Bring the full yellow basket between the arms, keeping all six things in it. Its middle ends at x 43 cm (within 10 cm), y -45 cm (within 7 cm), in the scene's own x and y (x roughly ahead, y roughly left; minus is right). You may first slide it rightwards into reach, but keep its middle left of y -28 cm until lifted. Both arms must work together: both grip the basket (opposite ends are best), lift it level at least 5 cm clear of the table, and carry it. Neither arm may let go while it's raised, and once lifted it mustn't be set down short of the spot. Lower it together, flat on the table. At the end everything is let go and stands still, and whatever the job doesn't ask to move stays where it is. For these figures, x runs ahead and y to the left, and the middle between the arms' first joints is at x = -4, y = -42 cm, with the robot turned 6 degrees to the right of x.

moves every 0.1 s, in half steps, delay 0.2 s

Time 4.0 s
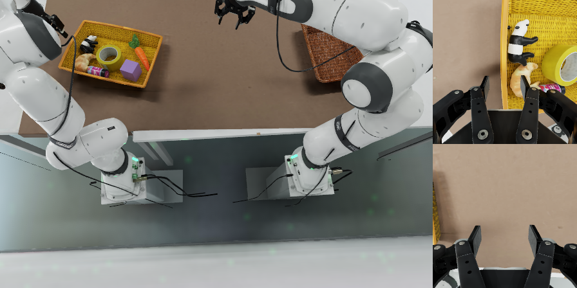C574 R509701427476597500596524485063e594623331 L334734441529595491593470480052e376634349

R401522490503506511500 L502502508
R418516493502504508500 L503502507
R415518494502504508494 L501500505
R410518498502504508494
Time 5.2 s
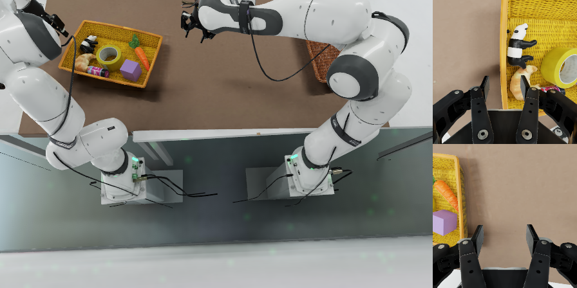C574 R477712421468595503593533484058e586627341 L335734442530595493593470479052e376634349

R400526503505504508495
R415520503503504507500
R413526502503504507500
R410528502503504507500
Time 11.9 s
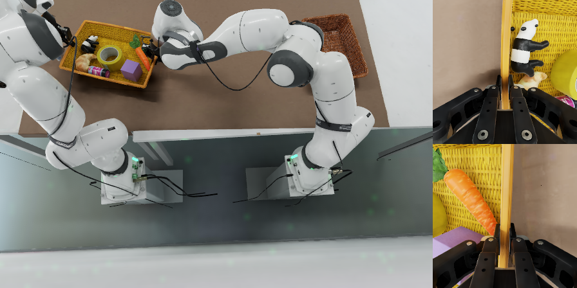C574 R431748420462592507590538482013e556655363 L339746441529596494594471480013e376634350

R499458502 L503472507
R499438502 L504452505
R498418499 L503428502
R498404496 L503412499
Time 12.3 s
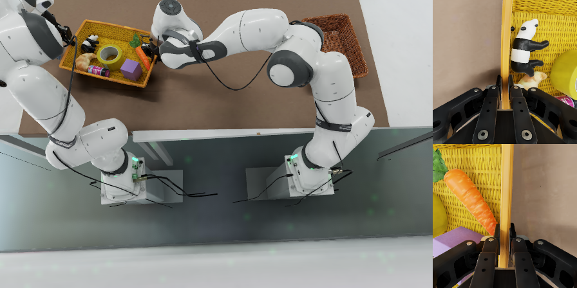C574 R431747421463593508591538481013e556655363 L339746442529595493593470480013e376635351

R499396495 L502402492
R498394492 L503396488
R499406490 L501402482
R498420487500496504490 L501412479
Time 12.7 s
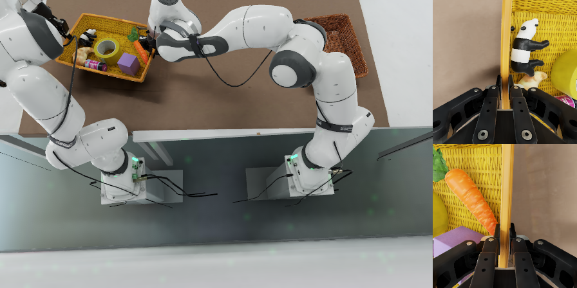C574 R431735422464593509591537480013e557653361 L339736444531595493592469478013e376634350

R498444487498496503490 L500436477
R498464485497496505490 L500456477496496502490
R498476485495496504490 L500468477496496502490
R498482485495496504490 L498474476496496502490
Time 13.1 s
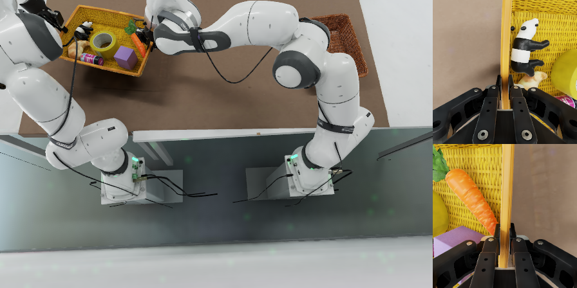C574 R431728422464593510591537481013e558651360 L339729445531595494592469477013e377633349

R498482485495496504490 L498474476496496502490
R498482485495496504490 L500474477496496502490
R498482485495496504490 L500474477496496502490
R498482485495496504490 L500474477496496502490
R498482485495496504490 L500474477496496502490
R498484487498494503490 L499474478496496502490
R498488492499494502490 L500474481497496505490
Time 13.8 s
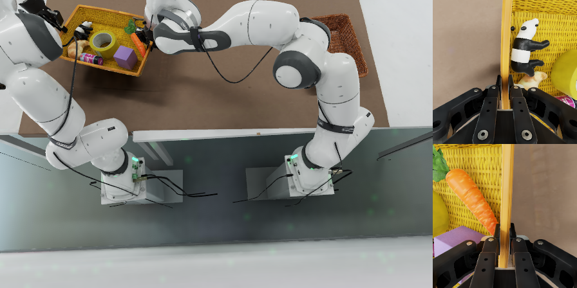C574 R431727422464593509590538480013e559650359 L339729444531595494592468477013e377633348

R500494496 L502478485497496505490
R500500496 L503484488497498505490
R500504496 L503490488
R500506496 L503490488
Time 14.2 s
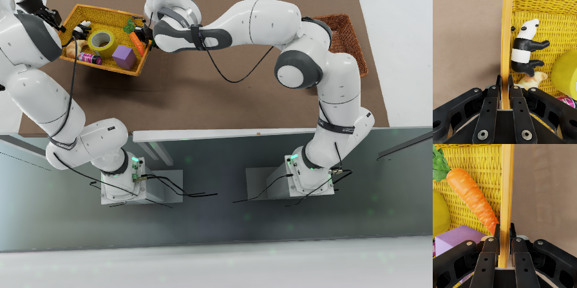C574 R431725421462592509590539480013e559649359 L339727443531595494592468478013e377633347

R500506496 L503490488
R501506498 L503490488
R501506498 L502490489
R501506498 L502490489
R501506498 L502492489
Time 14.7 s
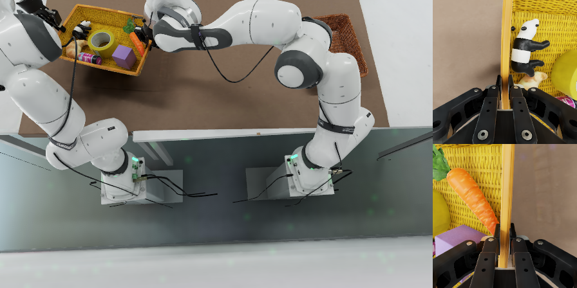C574 R430724421462592508590539481013e559649359 L339726443531595494592468478013e377633347

R501506498 L503492490
R501508498 L503494490
R501506498 L503494490
R501506498 L503494490
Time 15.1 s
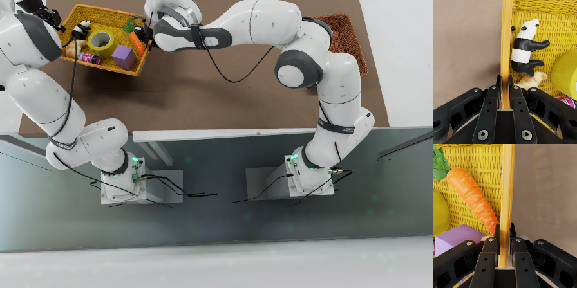C574 R430724420462592508590539481013e559649359 L339726443531595494592468478013e377632347

R501506498 L503494490
R501506498 L503494490
R502508501 L504494493
R502508501 L506494494
R502508501 L505496496
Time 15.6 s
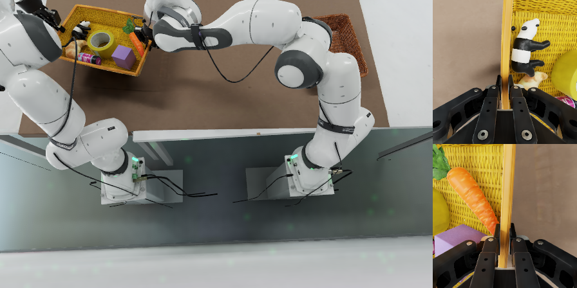C574 R430724420462592508590539482013e559649359 L338726442530595493593469479013e377632347

R502508501 L505500499
R503508502 L505500499
R503508502 L505500499
R502506504 L505500499
R502506504 L505500499
R502506504 L504500500
R502504504 L504500500
R502504504 L504500500
R502504504 L504498500
R520504502 L521498501
R537504504 L537498501
R565504504 L564498501
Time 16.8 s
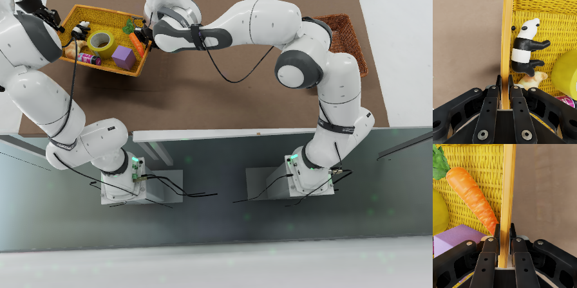C574 R430725420462592507591538483013e560649359 L338725442529595493593470479013e378632346

R588498501 L588498501
R580492499 L580498499
R586490496 L586496496
R589488495504504505490 L591498496
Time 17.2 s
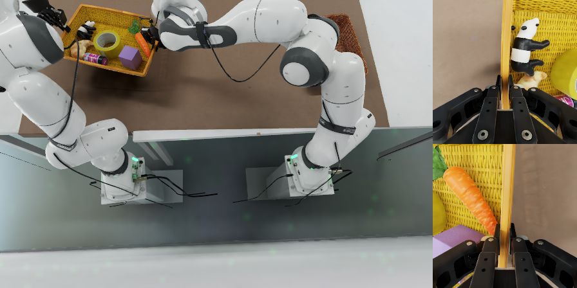C574 R440727421464593506591537483013e565645358 L347726443529595492593470480013e380631344

R589490495504504505490 L591500496
R597490497504504505490 L599500498
R600488499504504505490 L602500500
R598486500505504503490 L598500500505500496490
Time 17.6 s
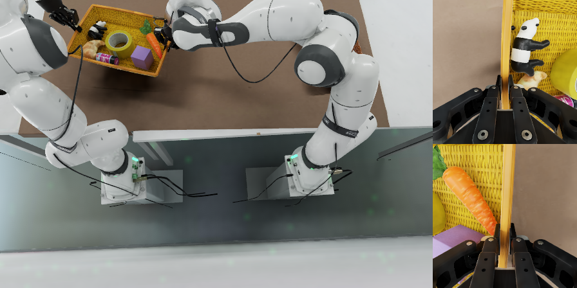C574 R450727421464593505591537483013e571639355 L358725442528596491593470480013e384629341

R598484500507504504490 L599500501505500496490
R599484501507504504490 L601500502506498494490
R595484501507504504490 L597500505506498494490
R598482503507504504490 L601498507506498494490
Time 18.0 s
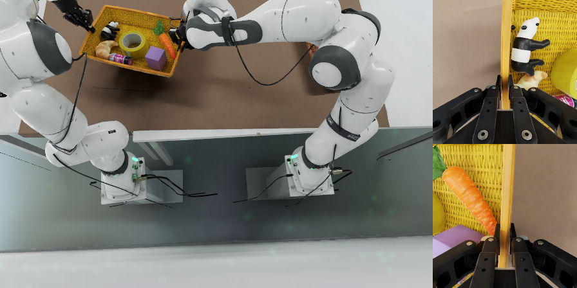C574 R464727421464593504591537483013e579633350 L372725442527596490594471480013e388627338

R598480503507506504490 L603498508507498492490
R596480504507506504490 L599498510507498492490
R597480502507506504490 L601498511507498492490
R598480503507506504490 L602498512507500492490
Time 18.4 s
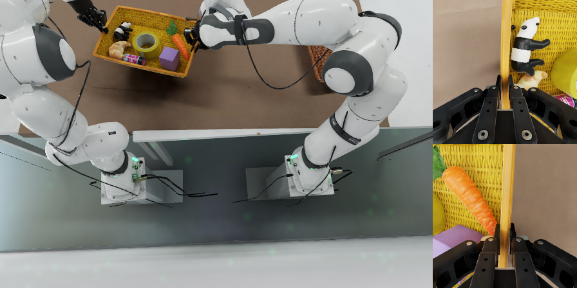C574 R480727421463593504592537483013e585628342 L388726441527596490594472480013e391626335

R595478505507506504490 L598496512509498493490
R596478506507506504490 L601496514509498493490
R599476506507506504490 L602496512507498492490
R594476503505506503490 L598496512507500492490
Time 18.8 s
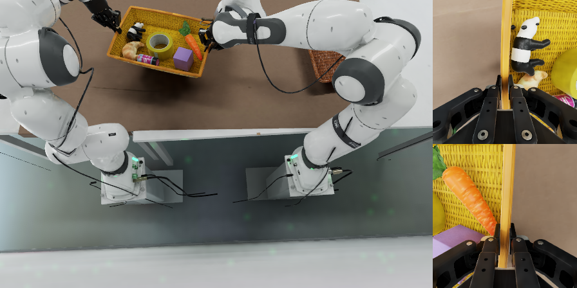C574 R494728421463593504591537484013e590625335 L401726441526596490594472480013e394625334

R597474502505506503490 L600496513507500492490
R599474501505506503490 L602498512505500491490
R595474501502506504490 L601496511505498491490
R598478500502506504490 L601500511505498491490
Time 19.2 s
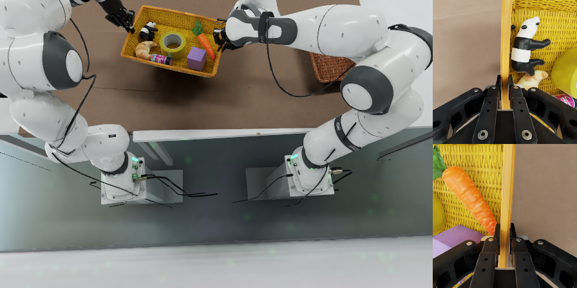C574 R506728421463593505591537484013e594623329 L413726442526596491594473479013e396625333

R599480498502506504490 L602504512505498491490
R593484500502508504490 L600508513505500491490
R587502498502508504490 L594526514505500491490
R583518498502508504490 L589544516503500490490
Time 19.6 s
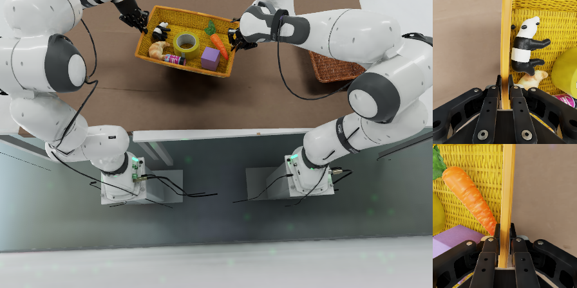C574 R520728422463593505592537485013e597622323 L427726441526596492594473480013e398625333

R573528499502508504490 L579556519503500490490
R557542502502508504490 L563572524502502489490
R539546505505508503490 L546576528502502489490
R526546506505508503490 L532574528502502489490
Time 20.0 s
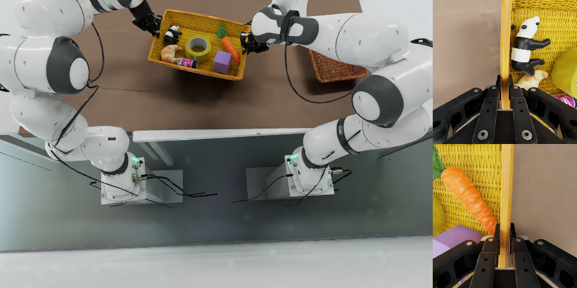C574 R531734421463593505592537484013e599622321 L439730440525596492594474480013e400625334

R516536512505506503490 L522562529503500490490
R508530514502506504490 L514554532503500490490
R502526515502506504490 L507546532503500490490
R500520516502506504490 L505540531503500490490
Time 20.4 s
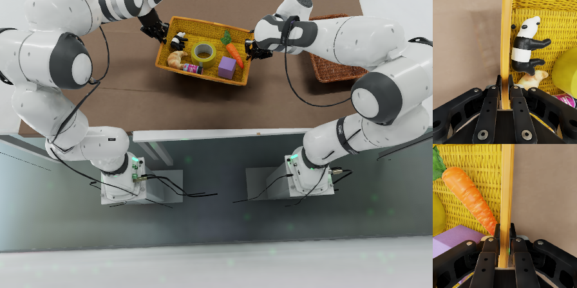C574 R536742420463593506591537484013e599622323 L443740439526596491594473480013e400627338

R501518514503506502490 L504536533505500491490
R499516513503506502490 L505534531505500491490
R500510512503506502490 L505528531505500491490
R498510511502506504490 L505526531505502491490
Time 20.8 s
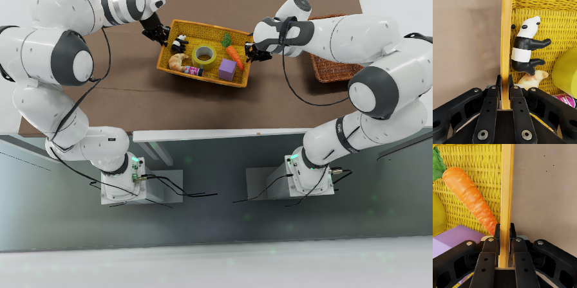C574 R536746420463593505591537484013e598622325 L443744439526596491594473480013e400628340

R498510511502506504490 L505526531505502491490
R498512511502506504490 L505528531505502491490
R499508509503506502490 L505526531505502491490
R499506509503506502490 L505526531505502491490
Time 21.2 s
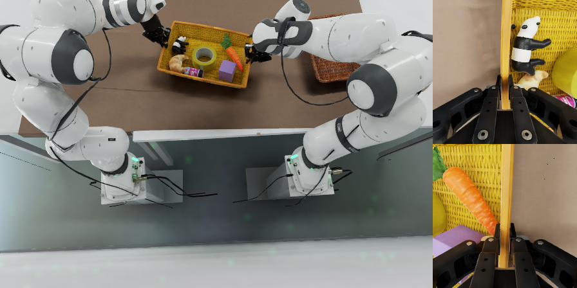C574 R536748420463593505591538484013e597623327 L443746439526596491594473481013e400628341

R499504509503506502490 L505526531505502491490
R499504509503506502490 L505526531505502491490
R498502511504506500490 L503524530505502491490
R498502511504504500490 L502522527504502493490
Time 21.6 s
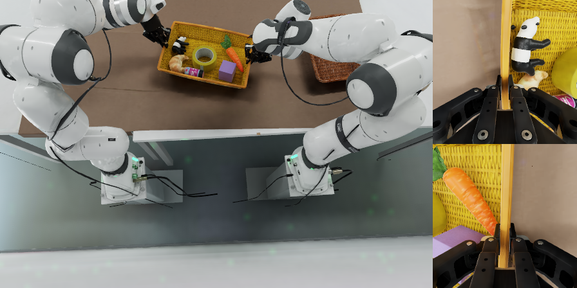C574 R536748420462592505591538483013e597623327 L444746440527596492594472480013e400628341

R498502511504504500490 L502522527503502495490
R498502511 L501522526
R498502511 L502522524
R498502511 L502522524
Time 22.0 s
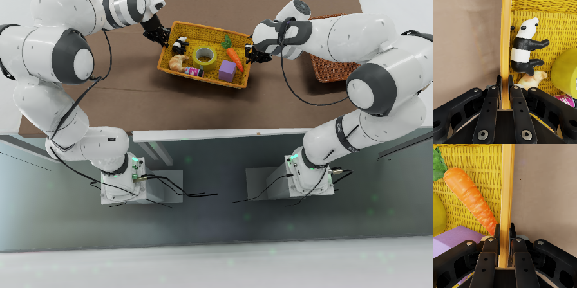C574 R536748420462592506591538483013e597623327 L444746440528596492594471480013e400628342

R498502511 L502522524
R497502510 L502522524
R498502508 L502522524
R499500506 L502522524
R497500505 L503522523
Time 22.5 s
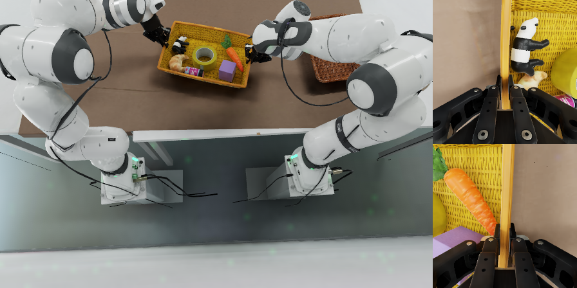C574 R536748421462592507591538484013e597623327 L444746440528596492594471480013e400628342

R497500505 L503522523
R497500505 L503522523
R497500505 L503522523
R497500505 L503522523
R497500505 L503522523
R497500505 L503522523
R498500503 L501522522
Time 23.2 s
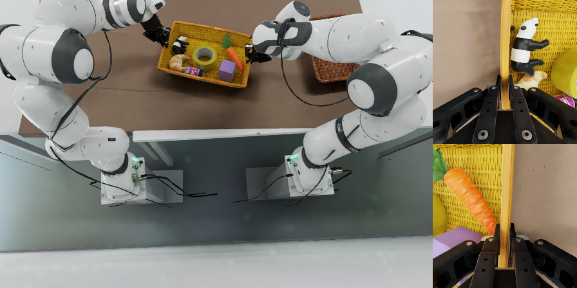C574 R536748421462592508591538484013e598623327 L444746440528596493594471480013e400628342

L501522522
L501522522
L502522520
L502522520
L502522520
R497502501497502501531 L502522520500502496532
R497500501497502501532 L502522520500502496532
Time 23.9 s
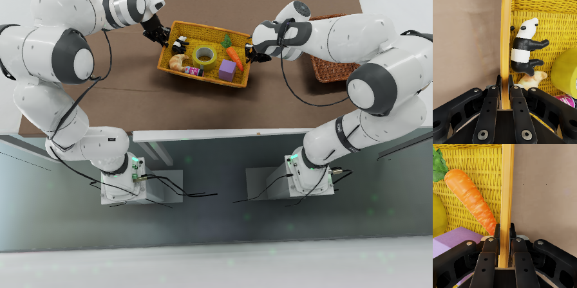C574 R536748421462592508591539483013e597623327 L444746441528596493594471480013e400628342

R497500501497502501531 L502522520500502496532
R498502499497500501520 L503518518500502496521
R502502497498500499507 L501508517500500496509
R505502496 L501498514
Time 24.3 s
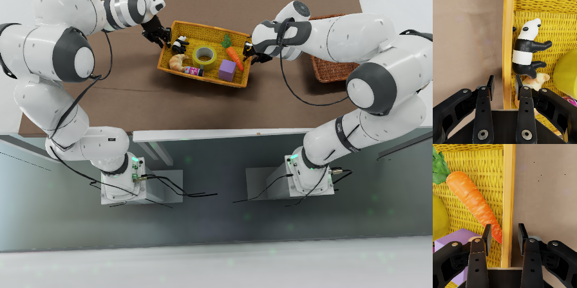C574 R536748422462592509590539482041e597623328 L444749441528596493593471480040e400629343

R506500494 L500492512
R505500491 L500490512
R505500491 L498490511
R505500491 L498490511
